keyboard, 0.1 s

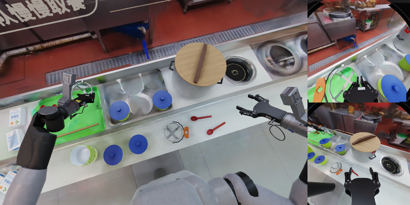R 391 581 208, -52 57 63, 76 -3 65, 70. L -329 715 303, 20 71 67, 97 -3 -26, 6. Camera 845, 0 94 34, 100 0 0

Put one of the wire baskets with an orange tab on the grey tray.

L> d4 f4 s6 k1 q1 j1 x6
